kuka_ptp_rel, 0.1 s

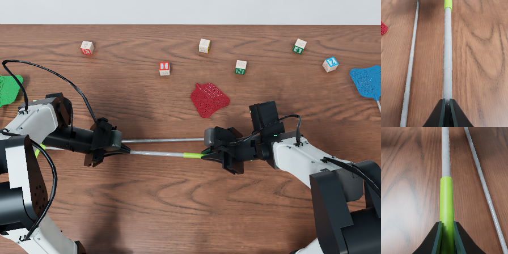R joints 15 97 44 -12 -54 -61, 279 -40 93, 4 85 -53, 100 -5 0, 12. L joints 9 108 63 -62 54 112, 287 165 104, -2 -82 -57, -100 4 -2, 6. Camera 3 -16 893, 41 2 -91, 1 -100 -2

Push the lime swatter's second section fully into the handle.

R: PTP_REL {A1 0.22, A2 0.09, A3 0.08, A4 0.22, A5 0.06, A6 0.24}
R: GRIP(6.9)
L: PTP_REL {A1 -0.23, A2 -0.06, A3 -0.11, A4 0.26, A5 0.16, A6 -0.37}
L: GRIP(2.0)
